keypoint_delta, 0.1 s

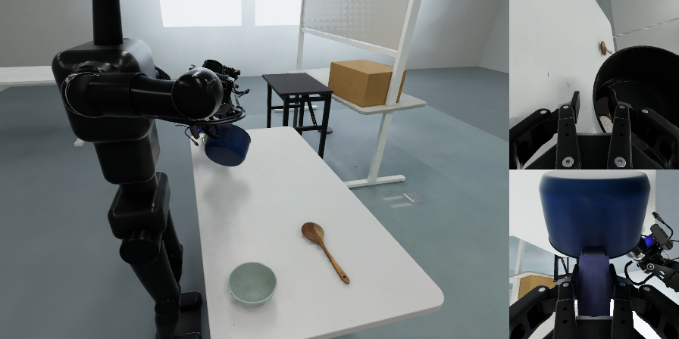R -100 369 977, 8 70 71, -98 -9 19, 36. L -100 539 1085, 57 30 -76, -5 -91 -40, 39. Camera 657, 0 51 86, 100 0 0

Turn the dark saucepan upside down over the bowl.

R513510462469497506540500496 L495482516504513504505515518
